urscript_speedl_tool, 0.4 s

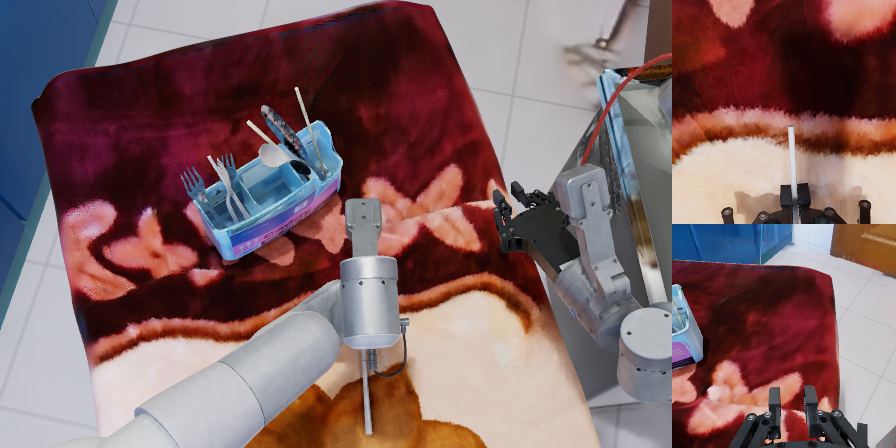R 205 923 374, -38 42 82, 91 0 42, 17. L 34 1080 247, 0 99 11, 100 0 5, 4. Camera 1097, 0 94 35, 100 0 0

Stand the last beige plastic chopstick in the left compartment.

speedl(in_tool([0.000, 0.000, 0.000, 0.00, 0.00, 0.00]), a=5) # right
rq_move(190) # right
speedl(in_tool([0.003, -0.001, -0.044, 0.00, 0.00, 0.00]), a=5) # left
rq_move(255) # left
